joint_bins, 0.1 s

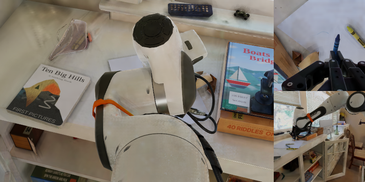R joints 0 22 10 -93 -19 143 26, 773 101 67, 47 -5 -88, 10 99 -1, 6. Camera 137 4 761, 64 19 -75, 29 -96 0

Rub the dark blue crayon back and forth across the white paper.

128 136 131 140 130 124 119 0
